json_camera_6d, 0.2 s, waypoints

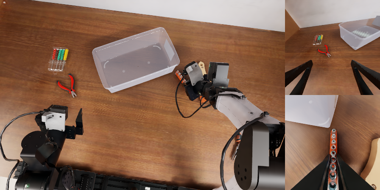R 187 -47 776, -33 -21 92, 84 -51 19, 17. L -263 53 633, 3 -73 68, 98 14 11, 94. Camera 750, 0 -28 -96
{"right": {"position": [0.187, -0.047, 0.776], "rotation": [-0.430, -0.834, -0.347, 0.839, -0.511, 0.188], "gripper": 0.017}, "left": {"position": [-0.263, 0.053, 0.633], "rotation": [0.175, -0.669, -0.722, 0.984, 0.140, 0.110], "gripper": 0.094}}

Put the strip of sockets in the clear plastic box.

{"right": {"position": [0.199, -0.069, 0.710], "rotation": [-0.291, -0.884, -0.367, 0.917, -0.367, 0.157], "gripper": 0.002}, "left": {"position": [-0.277, 0.020, 0.658], "rotation": [0.177, -0.745, -0.643, 0.983, 0.165, 0.080], "gripper": 0.094}}
